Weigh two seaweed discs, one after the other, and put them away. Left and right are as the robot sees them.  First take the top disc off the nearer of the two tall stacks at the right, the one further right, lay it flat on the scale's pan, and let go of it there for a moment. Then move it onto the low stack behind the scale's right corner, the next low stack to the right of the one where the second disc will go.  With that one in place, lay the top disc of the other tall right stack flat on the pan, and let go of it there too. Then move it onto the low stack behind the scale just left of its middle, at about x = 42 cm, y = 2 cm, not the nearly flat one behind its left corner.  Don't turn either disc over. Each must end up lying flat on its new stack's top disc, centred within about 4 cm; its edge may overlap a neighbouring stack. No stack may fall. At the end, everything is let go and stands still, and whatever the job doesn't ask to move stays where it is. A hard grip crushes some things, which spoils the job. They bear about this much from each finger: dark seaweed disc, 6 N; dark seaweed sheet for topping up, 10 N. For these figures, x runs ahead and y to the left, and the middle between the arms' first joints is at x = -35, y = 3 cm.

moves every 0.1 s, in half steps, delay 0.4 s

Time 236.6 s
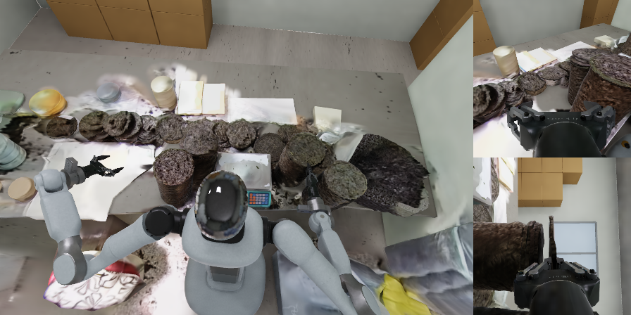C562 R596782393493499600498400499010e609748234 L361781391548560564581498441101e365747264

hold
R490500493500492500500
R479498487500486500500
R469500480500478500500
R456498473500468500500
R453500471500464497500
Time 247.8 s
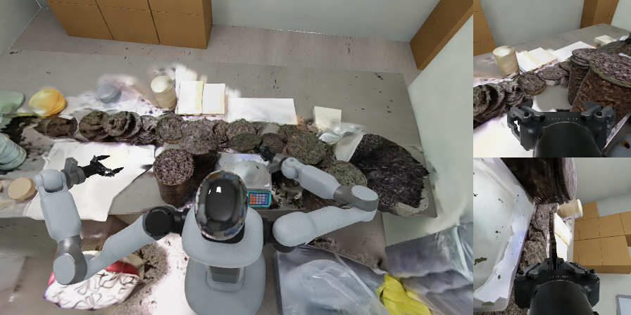C562 R531812436445546569486413547010e629737324 L361781391548560564581498441101e365747264

R492542562494510483500
R497524542497506489500e473516538
R496532535499506490500e473518535
R499548544497508486500
R490560547497508483500
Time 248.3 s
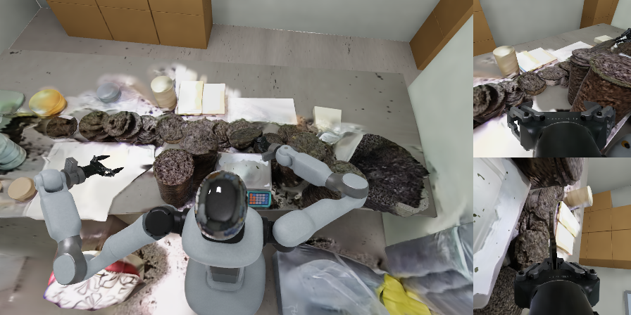C562 R531816450454555569479417552010e623738337 L361781391548560564581498441101e365747264

R496538530499506490500
R499546521497504492500
R502560524497506489500
R497552517497504492500
R499542507
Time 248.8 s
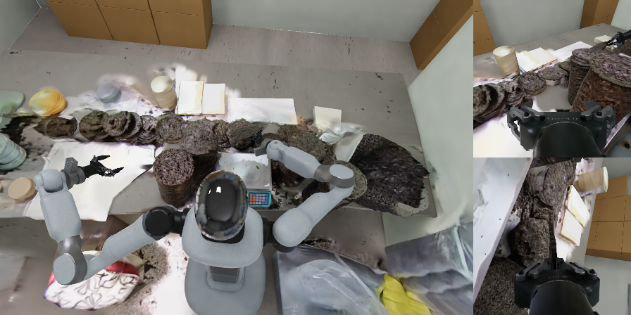C562 R529826461465561571473421555010e614742349 L361781391548560564581498441101e365747264

R504542507
R497540509496494490518
R492528514494488480518
R490524524494486477513
R493536521494486477500
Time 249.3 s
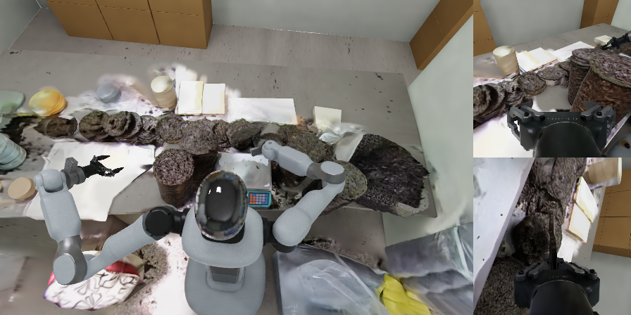C562 R530837465469564571471423557010e607745355 L361781391548560564581498441101e365747264

R496544518493486479506
R493542518493486479506
R492540523493486479513
R489540523493486479510
R489538526491484480519
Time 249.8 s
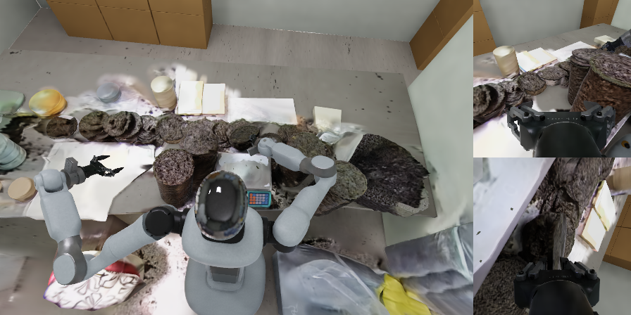C562 R527847467473573562451434557028e598745362 L361781391548560564581498441101e365747264

R487538527491484480514
R492538528493484482516
R489544523493484482510
R506514500496492487506
R514480477
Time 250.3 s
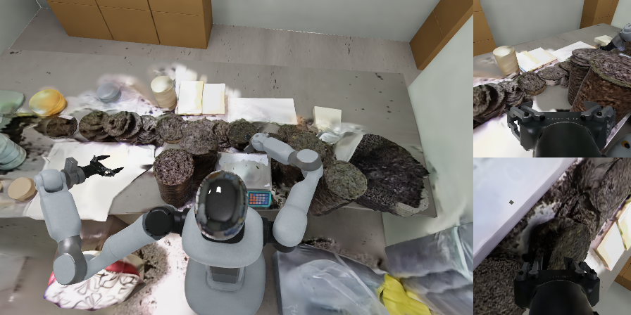C562 R524856471478581554435447554047e586746369 L361781391548560564581498441101e365747264

R520432480501504501500e564466484
R513404487503506506500e565456480
R504384499504508510500
R506384497504508507500
R506384497503508506500
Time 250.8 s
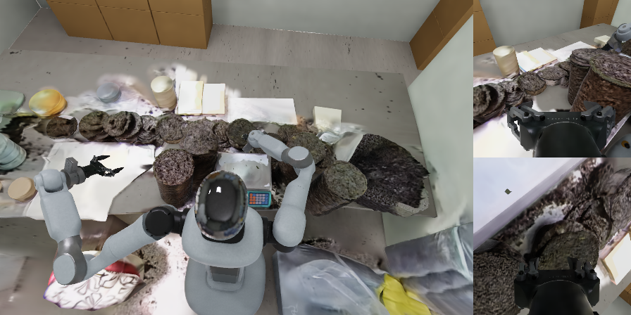C562 R525858470483586548426456551060e582744372 L361781391548560564581498441101e365747264

R503384497503506506500
R504402501504504507500
R504424501503504506500
R504462499
R499484501
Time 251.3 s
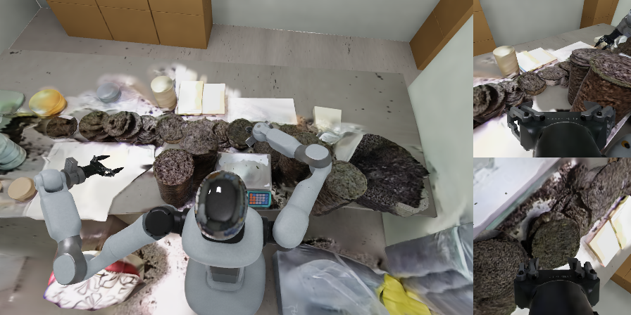C562 R527833469481584551432452555060e593733368 L361781391548560564581498441101e365747264

hold
hold
hold
hold
hold
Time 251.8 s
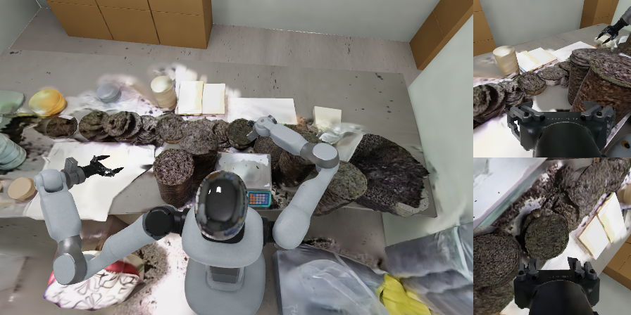C562 R528820469480583553434449555060e597727366 L361781391548560564581498441101e365747264

hold
hold
hold
hold
hold
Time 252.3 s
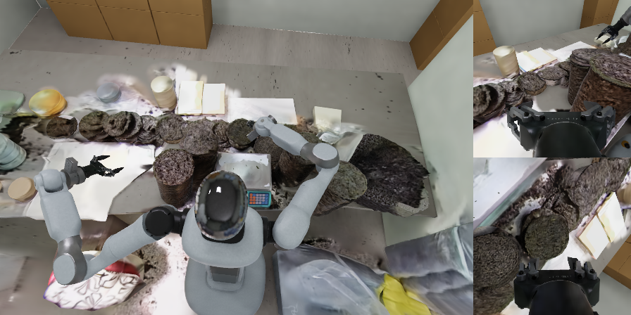C562 R528820469480583553434449555060e597727366 L361781391548560564581498441101e365747264

hold
hold
hold
hold
hold
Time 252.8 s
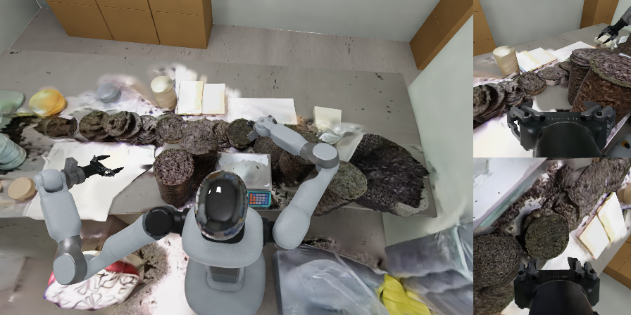C562 R528821469480583553434449555060e597727366 L361781391548560564581498441101e365747264

done
